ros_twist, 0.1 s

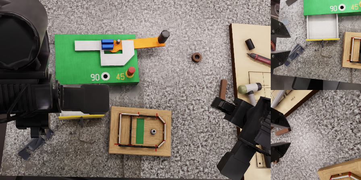R 405 -248 76, 34 7 -94, 14 98 12, 33. L 228 158 127, 1 0 -100, -94 -34 0, 30. Camera 142 55 866, 28 -9 -96, 30 -94 18

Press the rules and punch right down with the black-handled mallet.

right_twist: {linear: {x: 0.070, y: -0.093, z: 0.014}, angular: {x: -0.10, y: -0.19, z: 0.66}}
right_gripper: {position: 0.034}
left_twist: {linear: {x: 0.000, y: 0.000, z: 0.000}, angular: {x: 0.00, y: 0.00, z: 0.00}}
left_gripper: {position: 0.030}
